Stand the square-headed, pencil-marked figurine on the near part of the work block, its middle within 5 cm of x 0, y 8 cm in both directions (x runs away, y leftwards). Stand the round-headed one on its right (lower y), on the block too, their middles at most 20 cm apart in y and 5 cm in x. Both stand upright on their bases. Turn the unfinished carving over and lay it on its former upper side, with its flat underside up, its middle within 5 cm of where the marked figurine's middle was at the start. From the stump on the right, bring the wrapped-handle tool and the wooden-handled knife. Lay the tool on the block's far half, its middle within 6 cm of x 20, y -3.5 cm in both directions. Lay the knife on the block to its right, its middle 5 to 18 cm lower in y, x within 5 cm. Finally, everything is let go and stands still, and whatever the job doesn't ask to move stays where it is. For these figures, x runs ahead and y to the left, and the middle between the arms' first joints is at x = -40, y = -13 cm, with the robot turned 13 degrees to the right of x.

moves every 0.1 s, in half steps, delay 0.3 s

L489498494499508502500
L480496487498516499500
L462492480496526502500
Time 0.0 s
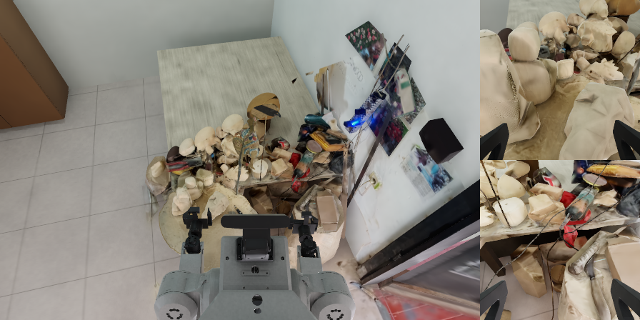C556 R575838400503540592600501496089e563823242 L449831405502535594600499498089e453824246

L468496482496522502500
L467496481496526502500
L478496485496520499500
L473498486494524501500
L472496490494524501500
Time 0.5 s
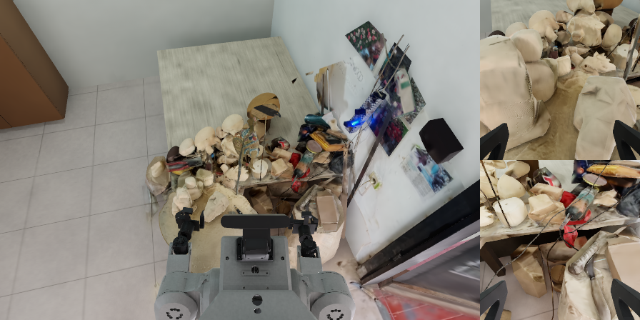C556 R575838400503540592600501496089e563823242 L443829402516537592598500483089e439822245

L465496490496530502500
L469498491496526502500
L464498497495528503500
L472496500494526501500
L468496505494530501500
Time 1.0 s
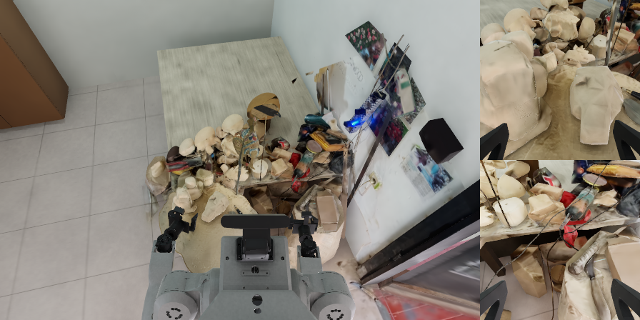C556 R575838400503540592600501496089e563823242 L435827399537541583591500459089e419817246

L468492505496526502500
L465490515497530503500
L473488517499526502500
L466490524497528500500
L473490517497526500500
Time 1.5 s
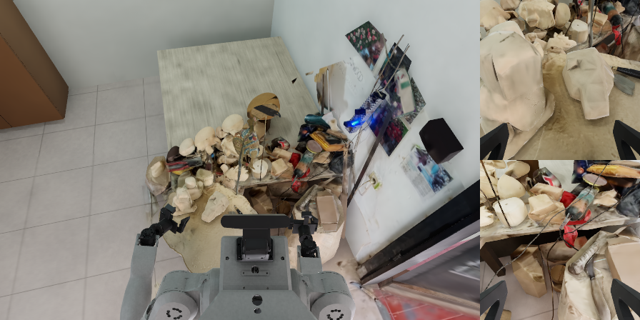C556 R575838400503540592600501496089e563823242 L429828399554546571580498440089e401810252

L466490529496530502500
L476490527497526500500
L470488537496530502500
L471486530499524502500
L472484539499522502500
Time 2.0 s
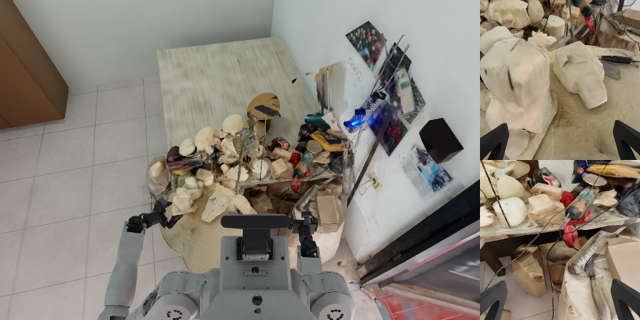C556 R575838400503540592600501496089e563823242 L423827403569549553563495423089e386803265

L478484531500520500500
L482490535497522500500
L481486533500520500500
L479484539500520500500
L482484529500512500500
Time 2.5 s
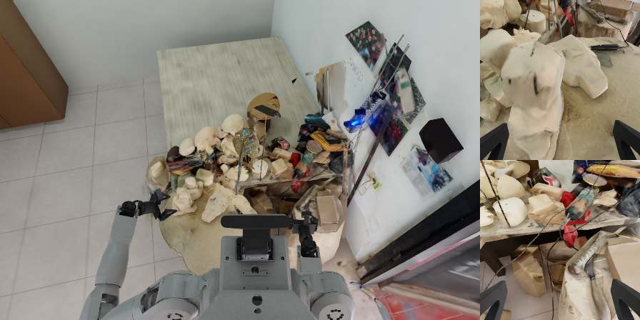C556 R575838400503540592600501496089e563823242 L418826409578551536545493411089e376797281

L482482532502512501500
L491490521500512500500
L491498518498510499500
L489488520501510498500
L493488515501506498500
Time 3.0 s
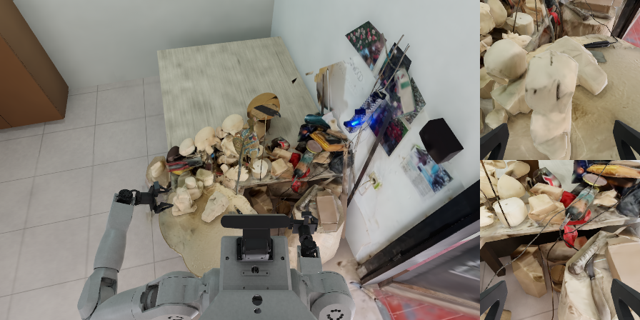C556 R575838400503540592600501496089e563823242 L415824416582552523532491406089e373794294

L498492506
hold
hold
hold
L519512502
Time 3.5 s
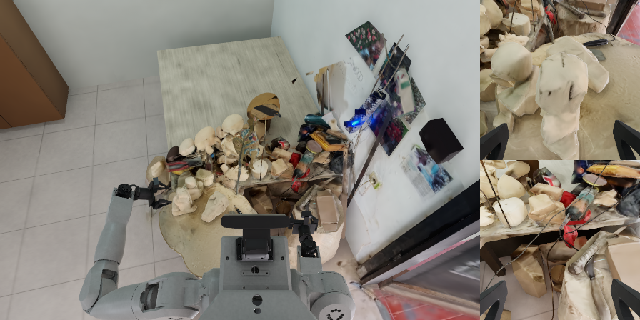C556 R575838400503540592600501496089e563823242 L413822419583552520528492404089e373793300

L536524506
L549532509
L557532512
L554526515
L552524516
L543516514
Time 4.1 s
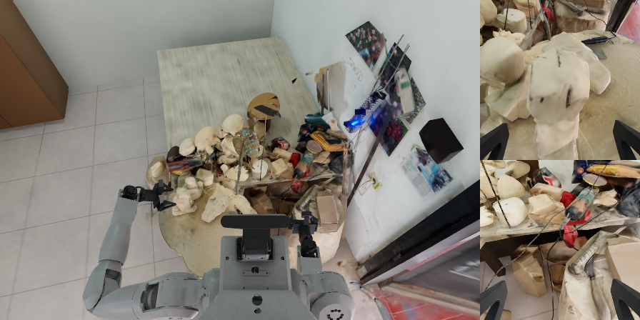C556 R575838400503540592600501496089e563823242 L419829419583553519527491404089e375796301

L534512509
L518504507501500498460
L507500503501500498460
L503498503500500500460
L502498501500500500460
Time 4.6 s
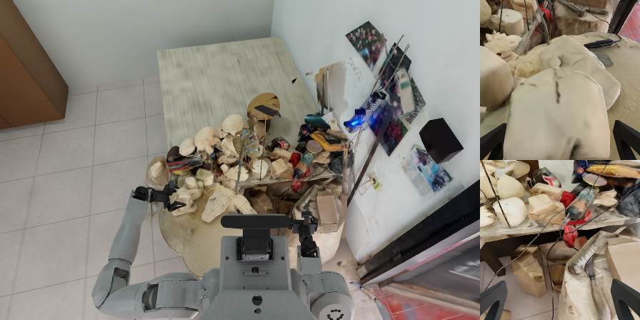C556 R575838400503540592600501496089e563823242 L429835422583552519527491404075e380801303

L502498501500500500460
L502498501500500500460
hold
hold
hold
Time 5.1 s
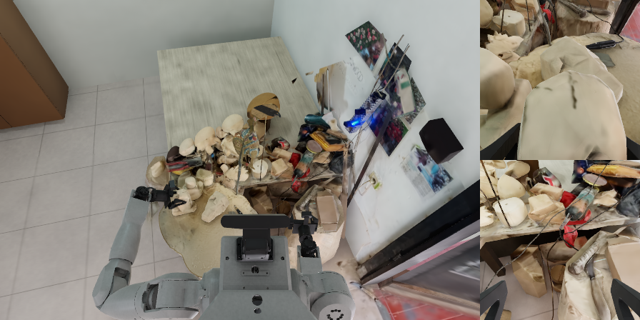C556 R575838400503540592600501496089e563823242 L429834422583552519528491404065e380801303

hold
L498480490
L494460482
L495450465501498498490
L489450453501494498490
L499474443500492500490
L506500451497494500490
L508508452498492499490
L506502461498492499490
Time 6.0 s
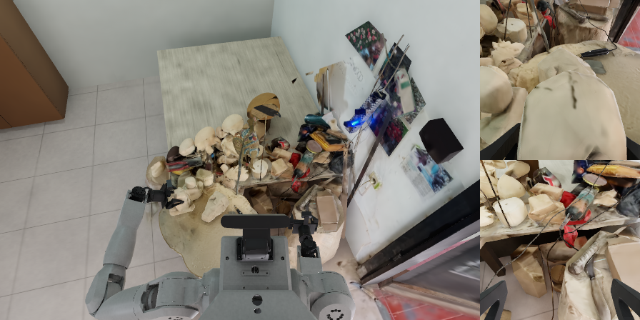C556 R575838400503540592600501496089e563823242 L428824417582552523531493405065e377798296

L511494458501492498490
L516496451501490498490
L513498459501492498490
L518508448497492497490
L517504444498488499490
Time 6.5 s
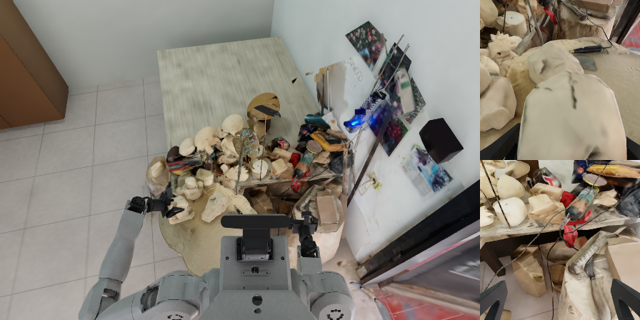C556 R575838400503540592600501496089e563823242 L429824407579554529538494408065e375796283

L524494438503486497490
L527500437501486498490
L533502429500484497490
L529500438500486497490
L533496434501486498490
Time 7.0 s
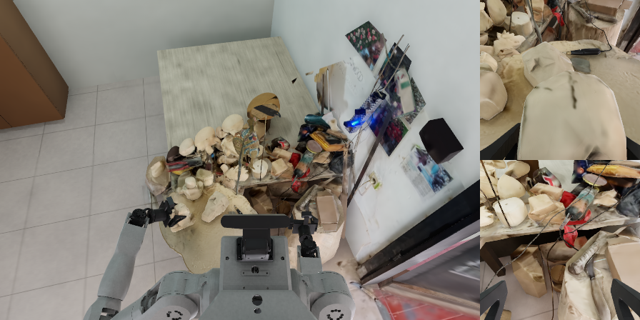C556 R575838400503540592600501496089e563823242 L432822396575554538548496412065e379797267

L539500426500482500490
L534502438501484498490
L531518448500490497490
L514532470501494498490
L506532487e539516477
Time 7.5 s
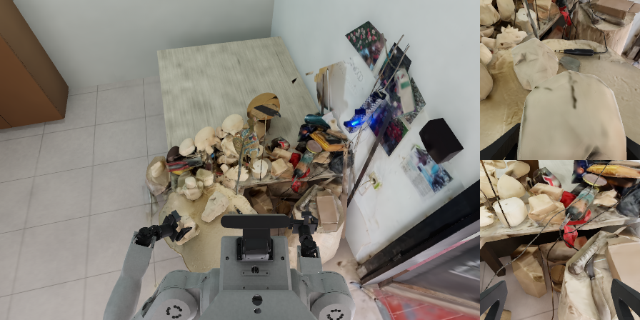C556 R575838400503540592600501496089e563823242 L440822381568554550560498420065e389798247

L503522497e533522491
L502514501
L504508501
L500508503
L499504504
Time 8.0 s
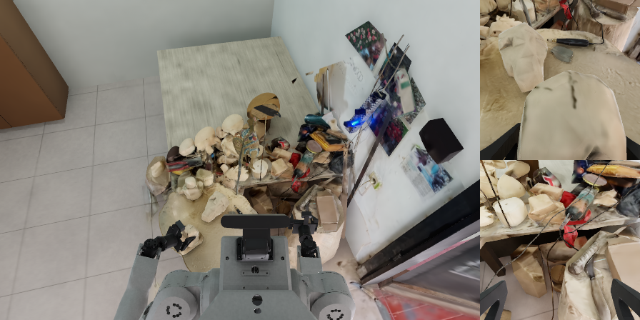C556 R575838400503540592600501496089e563823242 L442830374566554552563497423065e397800238

L502498504e512510502
Le512508502
hold
hold
hold
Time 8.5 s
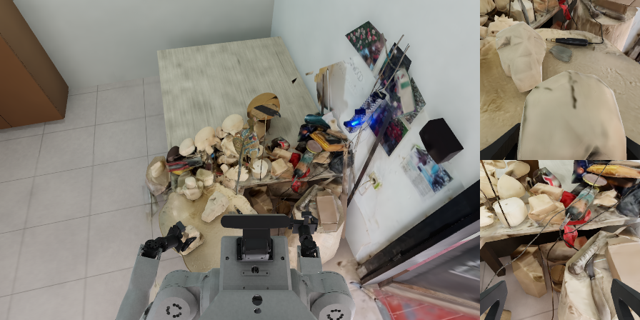C556 R575838400503540592600501496089e563823242 L443832374567554552563497422065e399801238

hold
R479496504500496500500 L500498500500500500526
R461494507500492503500 L499498502500500500526
R423488513500482503500 L488482493500500500523
R401480518500478503500e521508519 L478470482499500502505e511496483
R382474523502474504500 L465452470e514490470
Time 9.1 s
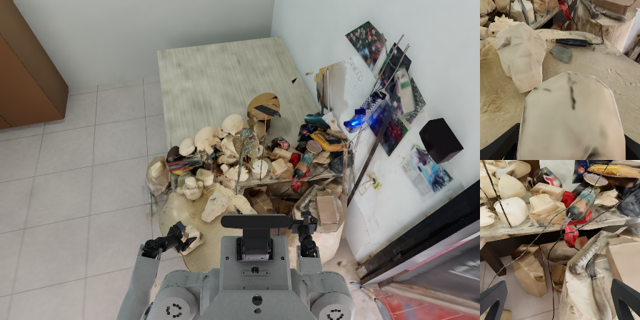C556 R571839401501540592600502498089e563823243 L443831375567553552563497422085e400801237

R378472525502472504500 L461446459
R376472526501470506500 L457452455497496497500
R373472527501470506500 L457460455498492499500e539494457
R378476530502472504500 L452476451500484500500e577508446
R377480532502472504500 L446486449501474496500
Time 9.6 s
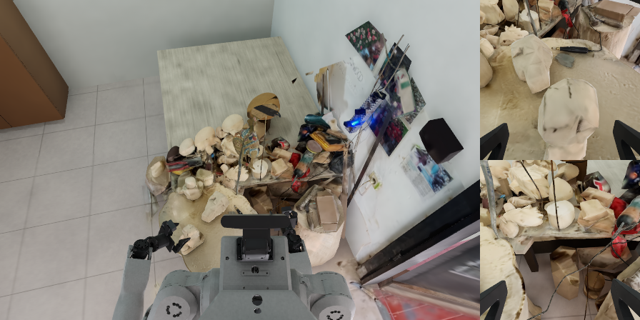C556 R540833405477539589597508522089e565826250 L433817370567552554563499423089e404800232

R376482536499472504500 L432498438502466494500
R375484541499472504500 L424506429504460495500e654516439
R376484546500472503500 L424508432507458495500e668528460
R374484548499472504500 L421506432508456493500e675534476
R376488552497472503500 L423500436509458495500e666536492
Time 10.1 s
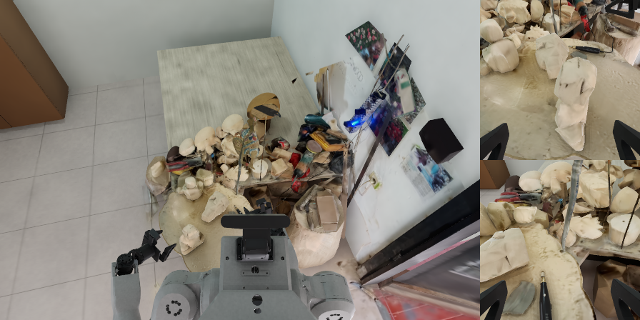C556 R511829411455538581589512544089e564830265 L420811360557549566576500435089e418799221

R378490556497472503500 L422502437508458496500e652532502
R376492559497470503500e478498626 L442504448505466497500e628528510
R374492561497470503500e477490631 L457506458504474495500e600524516
R380494560497472503500e476484629 L479508475503486497500e563520517
R384496561497472503500e468476626 L497506495
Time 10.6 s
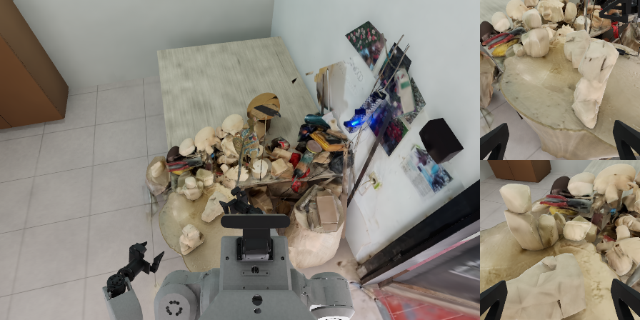C556 R476828422433539564573516566089e557832292 L406811349539544581590501456089e443804217

R396492553497476503500e471474610 L500504503
R414490546499480502500e475474595
R445488533500488503500 L501504498e513512516
R470492522502494501500 L501504498e516516518
R484500507
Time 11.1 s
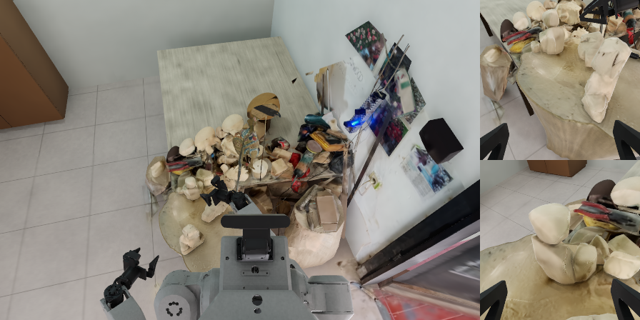C556 R454830432422539548559519579089e553829314 L403811346534542584592501462089e454807219

R493504502e507496513 L498504499
Re511498509 L498504499
hold
R506500505
R506498505
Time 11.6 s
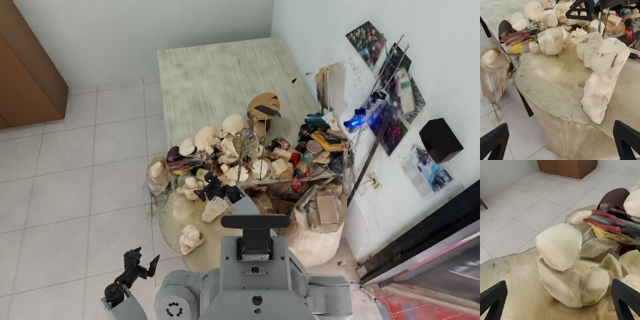C556 R447828435419538544554520582089e550826322 L403811346535542584592501461089e455809221

hold
hold
hold
hold
R482508509
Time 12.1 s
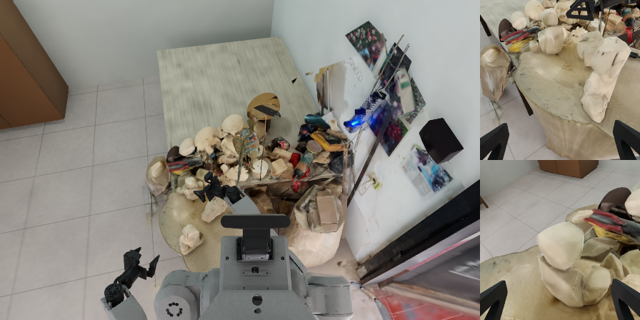C556 R447828435419538544554520582089e550826323 L403811346535542583592501461089e455809221

R467516519
R453522526500498500500
R442516525e475478544
R443516526e478476547
R452516528
R466512527
R467508515
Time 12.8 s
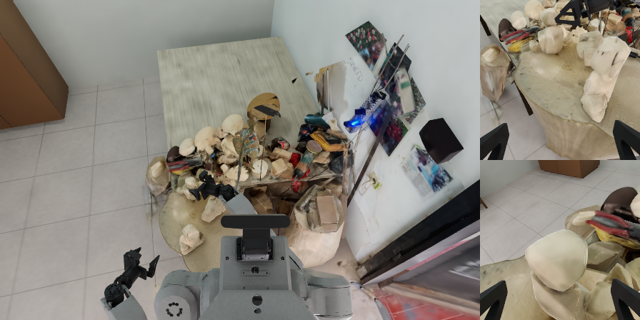C556 R438834440419538544553520582089e546823328 L403811346535543583592501461089e455809221

R479502507499500502460e497490520
R490500500500500500460e506494515
R498500499501498498460
R506500505500500500460
R503502503498500499460
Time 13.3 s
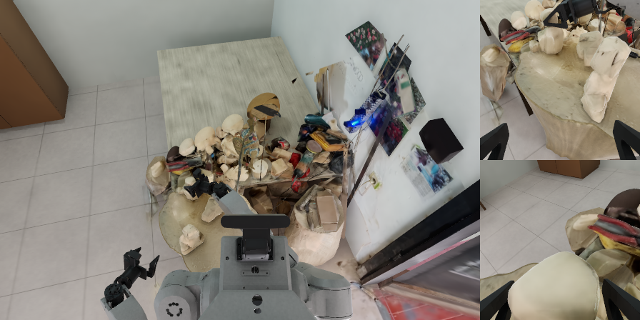C556 R430836444418538544553520582057e542820335 L403811346535542583592501461089e455809221

R502500501500500500460
hold
hold
hold
hold
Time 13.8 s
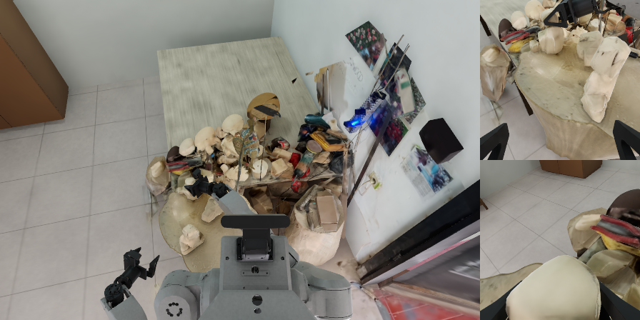C556 R431836444418538543553521582057e543819336 L403811346535542583592501461089e455809221

R490494500
R477486497
R469474493
R462464490e495488519
R471442479e507494516
R484418472
R505404471
R514406460502498504490
R531424448502492504490e557512497
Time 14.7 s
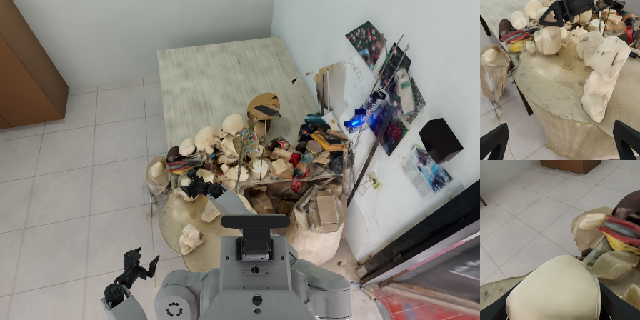C556 R426829441419541543554519582057e544819337 L403811346535542583592501461089e455809221

R548440446502490504490e577512500
R585462445502488501490
R608466448503488503490
R612472434503484503490
R613478424502484501490
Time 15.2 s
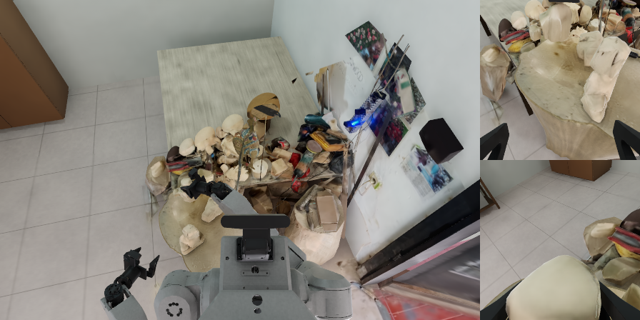C556 R433813430417539539549520585057e554821335 L403811346535542583592501461089e455809221

R610482414502482501490e640498466
R606480406502480504490e645488463
R603486390505478504490e647482451
R604490373505478504490e649478435
R585502358502478504490e638478424
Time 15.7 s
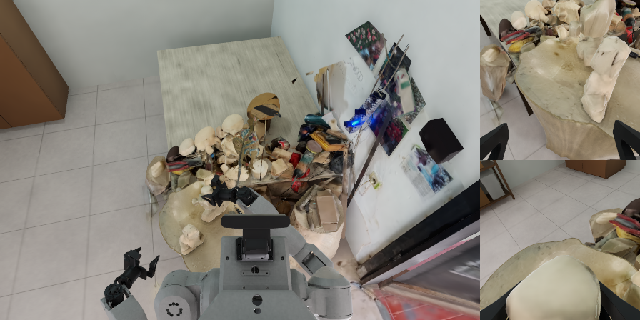C556 R459809415413538530539519590057e581823327 L403811346535542583592501461089e455809221

R570512349502478504490e626476416
R547524358500480503490e598478422
R526530375500482503490e572482432
R509548412500488503490
R499558443500492503490
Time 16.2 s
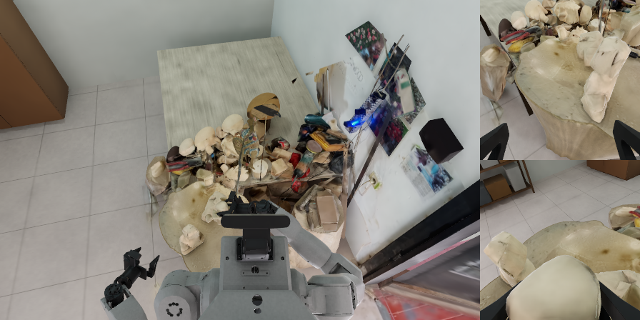C556 R476809391409536519526517595057e606820316 L403811346535542583592501461089e455809221

R498564468
R493574477
R491560485
R490542490
R491518495
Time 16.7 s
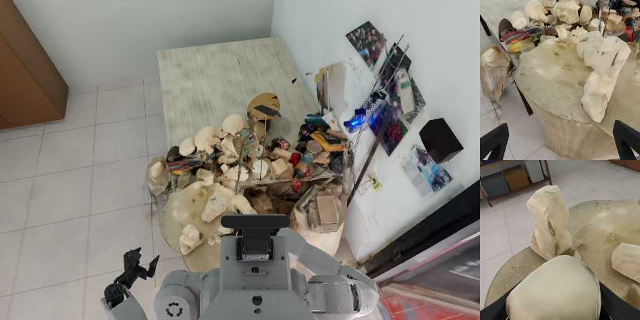C556 R479827372407536511518517597057e617817304 L403811346535542583592501461089e455809221

R491508498
R491504495
R491504495
R493500497
R493496497
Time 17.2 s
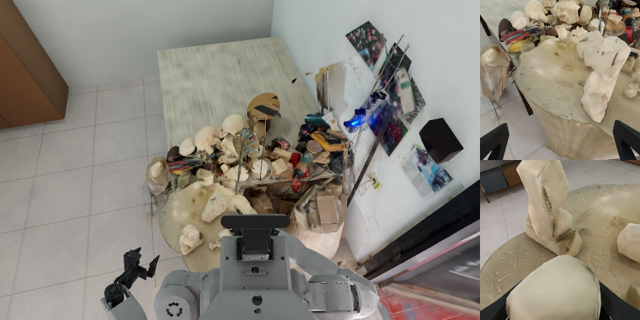C556 R478835372407536511518517597057e616818301 L403811346535542583592501461089e455809221

R494496495
R494496495
R494496495
R494496495
R495496496
R497496497
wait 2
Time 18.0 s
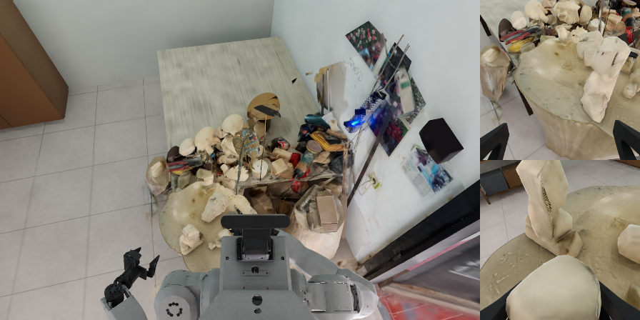C556 R478835372407535511518517597057e616818301 L403811346535542583592501461089e455809221

hold
R498498499500500500535
R500498500500500500535
R500498500500500500530
R502506501500500500510
R503508503
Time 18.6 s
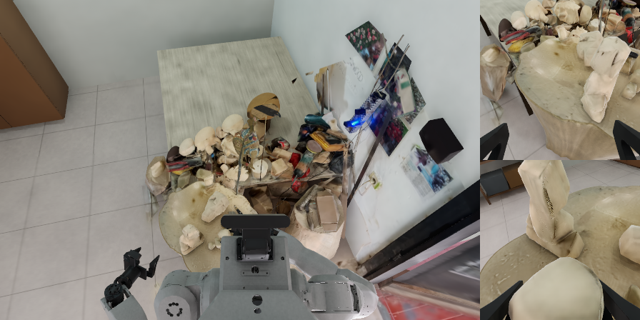C556 R477834371407534510517517597081e616818301 L403811346535542583592501461089e455809221

R502506501
R503504503
R516486503
R529466503
R546442503
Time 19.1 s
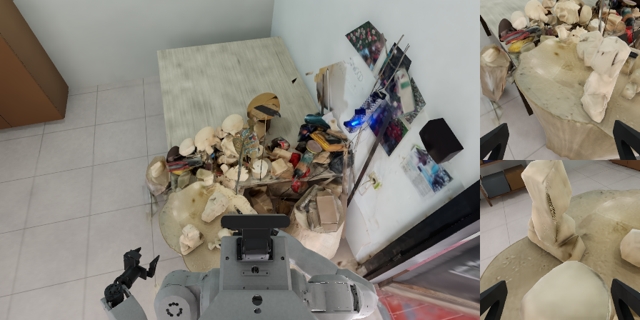C556 R477834371406534510517517597089e616818301 L403811346535542583592501461089e455809221

R559432503
R552438503501498496500
R540450504502496494500
R518468512505490491500
R503476525509486489500
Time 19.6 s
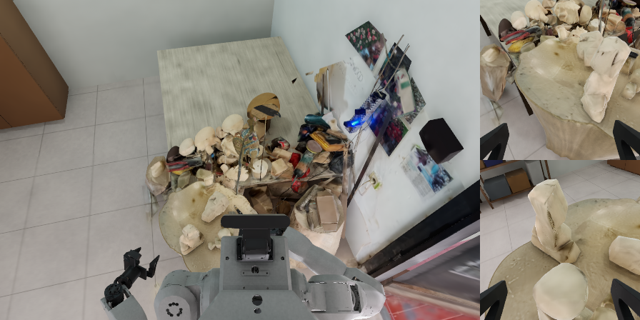C556 R487821373407534511517517597089e623814303 L403811346535542583592501461089e455809221

R484482546514480483500
R469492557517474475500
R455498569521466468500e449474654
R448498581526458462500e436456682
R440508591530450453500e423436705
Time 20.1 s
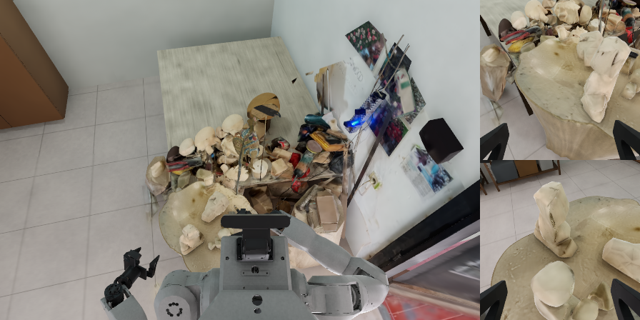C556 R488816376409542501507512599089e625809313 L403811346535542583592501461089e455809221

R432516597535444446500e408416724
R426526602539438439500e391396735
R421536608542432431500e372378743
R418548611546426424500e351362747
R413560615551422418500e329350745
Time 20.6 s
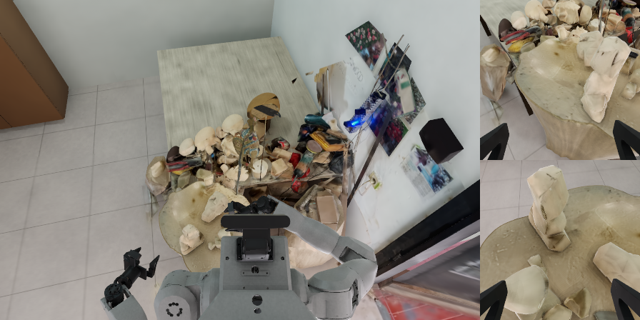C556 R480819385420558488486501599089e616804337 L403811346535542583592501461089e455809221

R412574616553416412500e307340737
R410586615558412405500e289334725
R414594613559412404500e274336706
R417596613560414402500e263340684
R428590609557420407500e271354655
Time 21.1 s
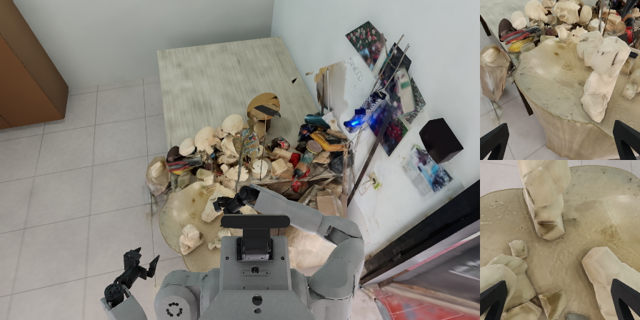C556 R472825391436574480465495593089e604797356 L403811346535542583592501461089e455809221

R437580604553428414500e280372624
R450562591548440428500e311396592
R461546577540452440500e343420564
R472526560529466457500e387442542
R479508539517480475500e427464524
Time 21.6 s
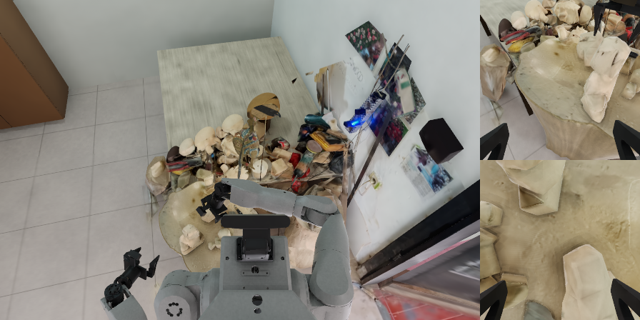C556 R462838399469593480435495576089e582784375 L403811346535542583592501461089e455809221

R483492517508494493500
R498492506
R506504502
R506504499
hold
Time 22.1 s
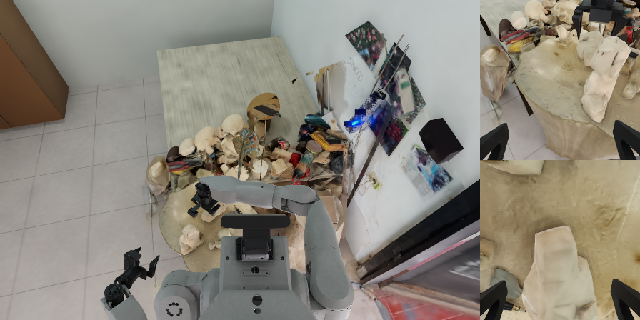C556 R456841408493599492422500562089e563775383 L403811346535542583592501461089e455809221

hold
hold
hold
hold
R500522497
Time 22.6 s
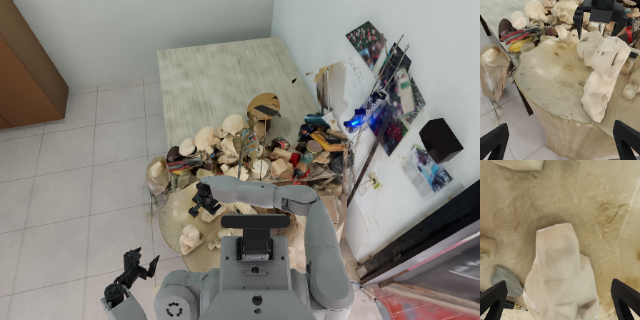C556 R457842408494599492422500562089e564775383 L403811346535542583592501461089e455809221

R497542495500498500500
R496560489
R496564489e487550472
R490558490e484552469
R490562484
R494552488
R494534495
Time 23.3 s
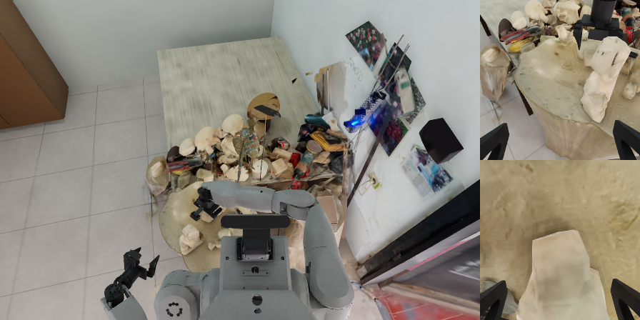C556 R457855408494600492422500562089e563781379 L403811346535542583592501461089e455809221

R494514498500498500460e493518487
R493500502502498501460e495512491
R493496499500498503460
R497500497500498500460
R498500499500498500460
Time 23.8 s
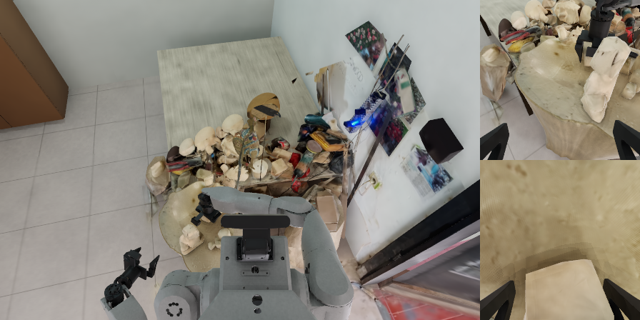C556 R457862406494599492422500562062e560787375 L403811346535542583592501461089e455809221

R497498497500498500460
R497498497
hold
hold
hold
hold
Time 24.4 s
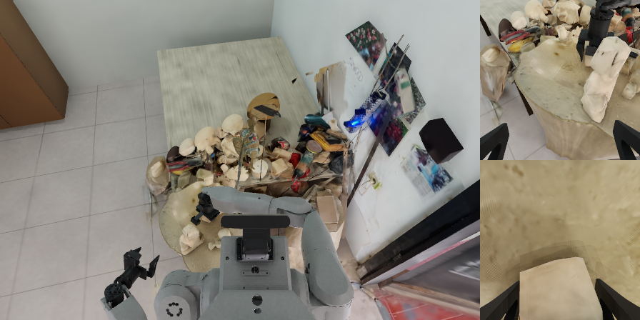C556 R457862406494599492421501562062e560788375 L403811346535542583592501461089e455809221

hold
R496482502498502506490
R490464502494504511490
R481444505487512523490
R477432515482518532490
R478434521480520538490
R483448517479520539490
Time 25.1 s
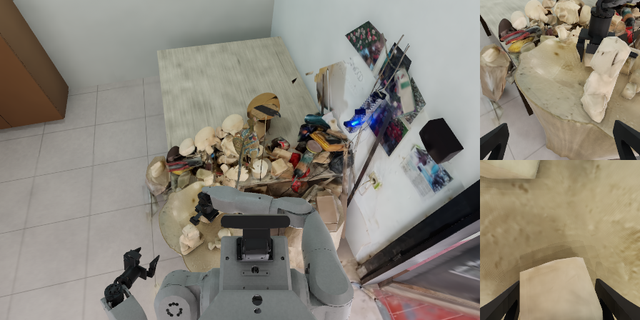C556 R455859404489599487422499563062e561789374 L403811346535542583592501461089e455809221

R480454512476522542490
R481458508475522541490
R484460510473520540490
R484460513475520541490
R482460519476522542490e500550452
